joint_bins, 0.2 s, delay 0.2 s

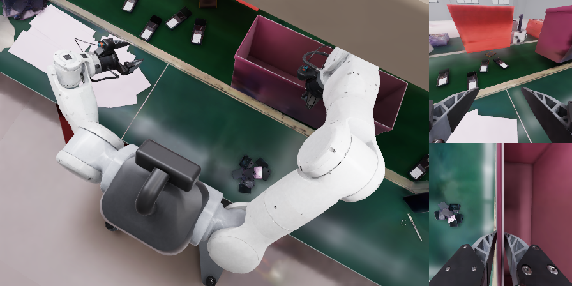R joints -133 76 97 -79 80 -2 58, 480 -215 256, -1 13 -99, 100 3 -1, 11. L joints 101 -74 -141 -113 18 38 -82, 357 406 178, 77 -30 -56, -36 -93 2, 80. Camera 60 -103 1126, 15 9 -98, 49 -87 0

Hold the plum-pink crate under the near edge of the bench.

128 128 128 127 128 128 128 0 128 128 128 128 128 128 128 255
